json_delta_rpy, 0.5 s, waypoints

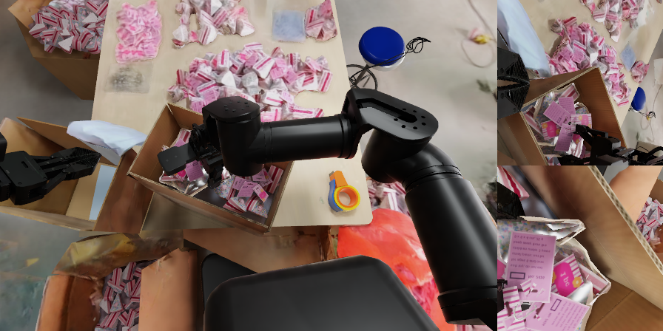R 373 133 308, -11 27 -96, 91 41 1, 47. L 395 349 484, 46 -53 -71, -79 -61 -6, 0. Camera 164 31 1030, 30 -4 -95, -12 -99 0

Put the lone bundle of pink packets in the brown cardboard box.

{"right": {"position": {"x": -1.2, "y": -0.1, "z": -44.4}, "rotation": {"roll": -0.2, "pitch": 0.1, "yaw": -0.1}, "grip": 0.06}, "left": {"position": {"x": 38.5, "y": -27.5, "z": -14.6}, "rotation": {"roll": 2.4, "pitch": 1.8, "yaw": -8.8}}}
